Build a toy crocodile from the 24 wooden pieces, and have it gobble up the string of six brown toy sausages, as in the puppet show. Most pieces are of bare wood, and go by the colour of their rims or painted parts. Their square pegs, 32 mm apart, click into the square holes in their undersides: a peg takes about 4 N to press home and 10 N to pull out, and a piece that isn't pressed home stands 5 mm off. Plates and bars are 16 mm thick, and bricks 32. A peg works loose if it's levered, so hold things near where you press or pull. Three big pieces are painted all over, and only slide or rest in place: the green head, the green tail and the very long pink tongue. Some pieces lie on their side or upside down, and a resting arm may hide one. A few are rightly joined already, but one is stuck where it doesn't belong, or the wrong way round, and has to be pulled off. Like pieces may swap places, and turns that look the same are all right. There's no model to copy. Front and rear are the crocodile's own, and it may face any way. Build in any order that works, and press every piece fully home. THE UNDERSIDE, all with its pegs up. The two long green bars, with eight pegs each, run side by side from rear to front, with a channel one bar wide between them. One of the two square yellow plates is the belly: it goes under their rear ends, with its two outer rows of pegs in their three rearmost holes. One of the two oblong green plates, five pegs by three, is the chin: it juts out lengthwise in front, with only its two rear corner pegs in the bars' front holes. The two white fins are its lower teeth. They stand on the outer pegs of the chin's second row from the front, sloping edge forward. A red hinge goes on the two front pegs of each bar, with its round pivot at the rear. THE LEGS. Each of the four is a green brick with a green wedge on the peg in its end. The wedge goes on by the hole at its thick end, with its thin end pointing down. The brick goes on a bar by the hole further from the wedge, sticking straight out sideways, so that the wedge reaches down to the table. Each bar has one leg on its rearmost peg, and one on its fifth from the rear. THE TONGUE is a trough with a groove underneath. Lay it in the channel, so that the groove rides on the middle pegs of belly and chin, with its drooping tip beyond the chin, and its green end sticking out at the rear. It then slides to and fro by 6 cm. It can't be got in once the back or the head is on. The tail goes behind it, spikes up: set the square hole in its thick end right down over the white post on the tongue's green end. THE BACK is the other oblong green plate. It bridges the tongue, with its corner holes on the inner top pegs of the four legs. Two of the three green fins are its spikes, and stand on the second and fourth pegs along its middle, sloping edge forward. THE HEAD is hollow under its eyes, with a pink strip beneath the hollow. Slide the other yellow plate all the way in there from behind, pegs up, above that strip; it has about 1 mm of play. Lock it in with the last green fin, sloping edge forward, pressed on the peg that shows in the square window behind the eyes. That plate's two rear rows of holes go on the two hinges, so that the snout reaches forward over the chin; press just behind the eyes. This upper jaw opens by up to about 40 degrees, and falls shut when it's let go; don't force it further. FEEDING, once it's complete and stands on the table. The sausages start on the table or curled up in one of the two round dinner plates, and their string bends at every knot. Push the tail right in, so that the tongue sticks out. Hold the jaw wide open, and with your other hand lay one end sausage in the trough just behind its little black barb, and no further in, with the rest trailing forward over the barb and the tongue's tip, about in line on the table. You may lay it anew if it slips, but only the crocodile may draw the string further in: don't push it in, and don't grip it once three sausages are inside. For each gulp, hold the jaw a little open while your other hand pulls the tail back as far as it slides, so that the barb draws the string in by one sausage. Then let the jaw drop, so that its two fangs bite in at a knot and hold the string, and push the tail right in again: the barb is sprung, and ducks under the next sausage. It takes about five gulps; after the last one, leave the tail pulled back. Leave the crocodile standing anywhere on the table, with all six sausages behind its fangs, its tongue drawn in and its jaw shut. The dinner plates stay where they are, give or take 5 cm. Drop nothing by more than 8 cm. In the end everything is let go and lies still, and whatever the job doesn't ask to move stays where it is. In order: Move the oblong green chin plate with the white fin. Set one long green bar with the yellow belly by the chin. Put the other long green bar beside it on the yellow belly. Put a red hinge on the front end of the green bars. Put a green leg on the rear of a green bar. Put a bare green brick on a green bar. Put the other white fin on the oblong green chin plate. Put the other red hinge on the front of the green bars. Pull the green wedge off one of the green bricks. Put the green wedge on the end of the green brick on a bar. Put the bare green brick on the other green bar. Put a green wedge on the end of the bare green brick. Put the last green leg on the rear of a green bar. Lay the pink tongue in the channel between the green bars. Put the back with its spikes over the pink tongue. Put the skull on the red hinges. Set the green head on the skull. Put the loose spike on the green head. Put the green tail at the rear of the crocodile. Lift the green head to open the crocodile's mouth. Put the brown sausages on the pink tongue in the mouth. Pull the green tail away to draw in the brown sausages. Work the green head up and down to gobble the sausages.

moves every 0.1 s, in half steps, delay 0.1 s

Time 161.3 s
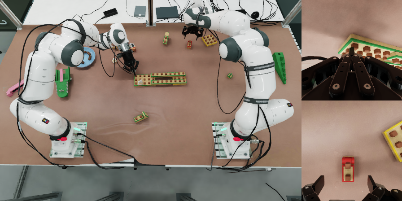C565 R574756501500600499598500479088e605655391 L466764425530573438589501545000e396645382

L504544499500494502500
L504544499500494502500
L504544499500494502500
L504544499500494502500
L504544499500494502500
L504544499500494502500
L504544499500494502500
L504544499500494502500
L504544499500494502500
R499522496500500500470 L504544499500494502500
R501546496500500500469 L504544499500494502500
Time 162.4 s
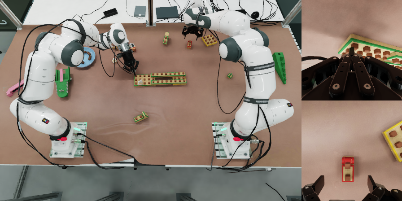C565 R574756501500600499598500479087e605655392 L466764425530573438589501545000e396645382

R501566496500500500471 L504544499500494502500
R502582500502500502487 L504544499500494502500
R499578506 L504544499500494502500
R499566508 L504544499500494502500
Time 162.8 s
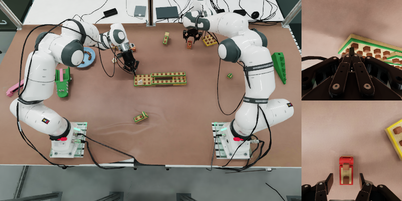C565 R575765500501600498598499479057e605657392 L466764425530573438589501545000e396645382

R499542510 L504544499500494502500
R499522510 L504544499500494502500
R498508512 L504544499500494502500
R498504512 L504544499500494502500
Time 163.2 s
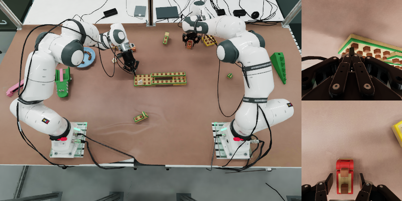C565 R575770499501600498598499479057e605660393 L466764425530573438589501545000e396645382

R498504512 L504544499500494502500
R498504512 L504544499500494502500
R499504510504500501460 L504544499500494502500
R501506506502500502460 L504544499500494502500
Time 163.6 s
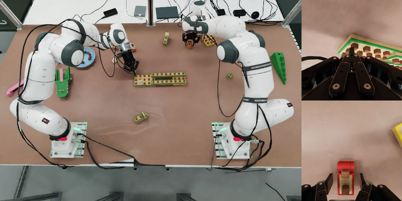C565 R574770501500600499598500479056e605660393 L466764425530573438589501545000e396645382

R502506502500500500460 L504544499500494502500
R502506500500500500460 L504544499500494502500
R502506500500500500468 L504544499500494502500
R502506500500500500468 L504544499500494502500
